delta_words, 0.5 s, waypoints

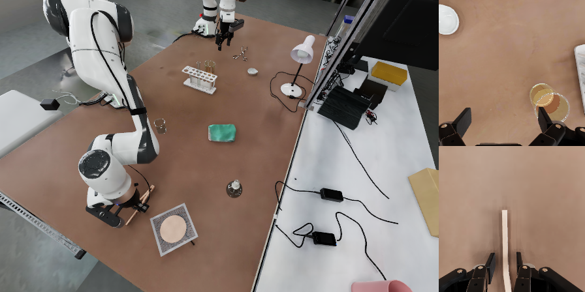R -267 744 219, 0 100 0, -90 0 43, 32. L 72 583 1207, 0 100 0, -63 0 -77, 89. Camera 760, 6 81 58, 100 -7 0

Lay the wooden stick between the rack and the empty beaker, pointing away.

R left 1 up 1 near 1 close 32 L right 0 close 1
